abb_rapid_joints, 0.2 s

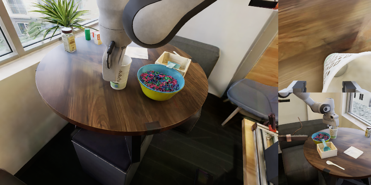R joints 11 46 4 -87 -13 133 43, 692 163 97, 4 -11 -99, 41 -90 11, 44. Camera 450 505 373, 30 -69 -66, -86 -49 12
MoveAbsJ [11.2,45.6,3.9,-87.1,-12.6,132.6,42.9], vmax, fine, tool0;
g_MoveTo 43.6;

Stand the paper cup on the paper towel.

MoveAbsJ [11.0,45.2,4.1,-87.8,-12.7,132.8,42.6], vmax, fine, tool0;
g_MoveTo 38.7;
